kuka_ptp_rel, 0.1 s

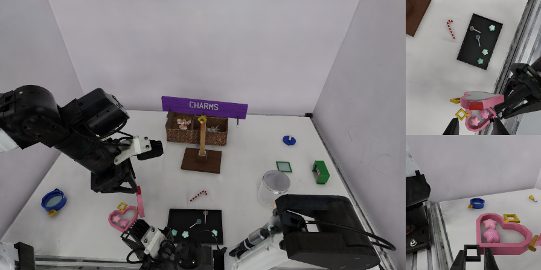R joints 89 126 60 63 24 -1, 78 155 141, 42 91 -4, 91 -42 4, 16. L joints -57 77 85 -74 5 12, 151 147 263, 15 -38 -91, -94 -35 -1, 32. Camera -163 -11 691, 75 0 -67, 2 -100 2

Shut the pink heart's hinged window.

R: GRIP(3.6)
L: PTP_REL {A1 -0.05, A2 0.13, A3 -0.33, A4 0.32, A5 0.00, A6 -0.08}
